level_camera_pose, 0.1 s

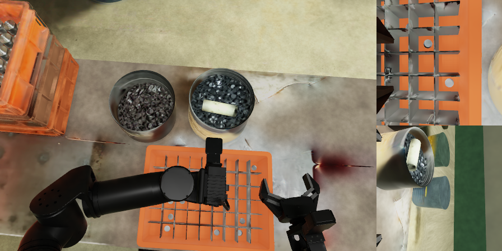R 253 710 70, -12 27 95, 99 2 12, 107. L 64 845 36, 0 100 0, 100 0 -6, 58. Camera 960, 0 96 27, 100 0 0
R563678268488527595599502512107 L516711259500600500600500494058

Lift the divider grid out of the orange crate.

L516716258500600500600500494058
